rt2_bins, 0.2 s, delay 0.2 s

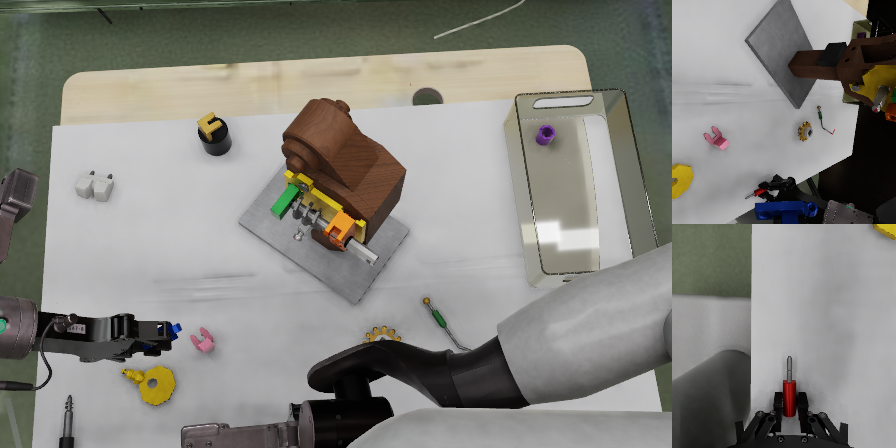R 146 117 13, -1 26 -97, 100 5 0, 14. L 246 254 191, 1 -71 -70, 15 -69 71, 15. Camera 112 64 964, 32 -1 -95, -3 -100 0

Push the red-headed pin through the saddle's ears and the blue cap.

0 127 128 127 128 128 128 214 128 128 128 128 128 128 255
